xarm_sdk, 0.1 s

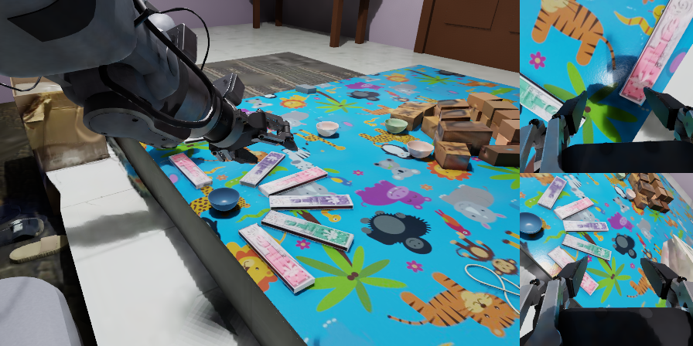R 448 -257 268, 76 21 -61, 56 -70 45, 72. L 524 317 77, 9 -18 -98, -86 -52 1, 71. Camera 149 -686 530, 47 73 -49, 84 -54 0
right.set_servo_cartesian([448.4, -257.4, 268.0, 143.6, -40.3, 64.0])
right.set_gripper_position(610)
left.set_servo_cartesian([524.4, 316.8, 77.3, 179.2, -11.8, -58.8])
left.set_gripper_position(605)

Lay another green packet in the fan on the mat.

right.set_servo_cartesian([448.3, -257.6, 267.7, 143.6, -40.3, 64.0])
right.set_gripper_position(616)
left.set_servo_cartesian([542.9, 342.2, 84.6, 179.8, -12.0, -45.9])
left.set_gripper_position(610)
